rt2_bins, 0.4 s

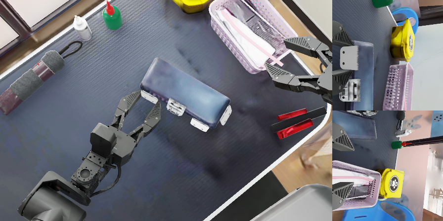R 297 -301 179, 78 21 -59, 28 -96 3, 61. L 398 -31 27, 41 -83 -38, -89 -45 1, 45. Camera 203 43 960, 16 -10 -98, -55 -83 0

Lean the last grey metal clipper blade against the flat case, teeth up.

0 128 128 128 128 128 128 109 129 126 124 128 128 128 176
